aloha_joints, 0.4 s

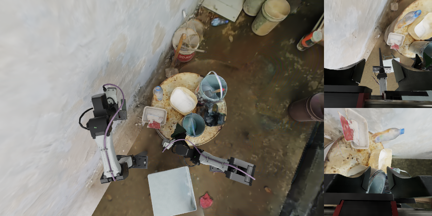R joints 73 95 38 27 35 -47, 227 26 196, 75 51 -41, 55 -14 82, 52. L joints 12 86 110 -86 5 9, 280 361 418, 48 1 -87, 3 -100 0, 87. Camera 137 113 1317, 19 1 -98, 4 -100 0
[0.211, 1.499, 1.927, -1.501, 0.090, 0.158, 1.00, 1.270, 1.666, 0.668, 0.471, 0.608, -0.813, 0.59]

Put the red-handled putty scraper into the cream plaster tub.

[0.211, 1.499, 1.927, -1.501, 0.090, 0.158, 1.00, 1.406, 2.160, 0.633, 1.219, 0.636, -1.110, 0.58]
